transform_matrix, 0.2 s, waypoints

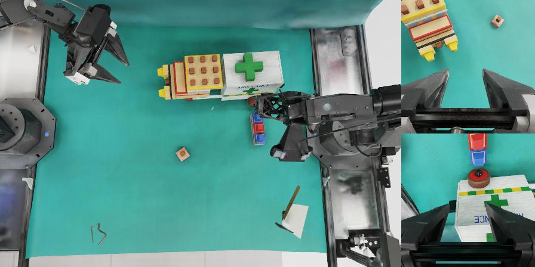R 58 -246 149, 32 0 -95, 2 100 1, 51. L 117 149 215, -27 -60 -75, -94 33 8, 45. Camera -145 -12 826, 18 -5 -98, 0 -100 5
right matrix: -0.946 0.023 0.324 0.058 0.025 1.000 0.002 -0.246 -0.324 0.010 -0.946 0.149; gripper: 0.051
left matrix: -0.199 -0.941 -0.274 0.117 -0.730 0.329 -0.599 0.149 0.654 0.080 -0.752 0.215; gripper: 0.045

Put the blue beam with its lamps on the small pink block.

right matrix: -0.882 -0.055 0.467 0.000 -0.051 0.998 0.021 -0.232 -0.468 -0.006 -0.884 0.099
left matrix: -0.202 -0.941 -0.270 0.121 -0.731 0.329 -0.598 0.145 0.652 0.076 -0.755 0.214; gripper: 0.046
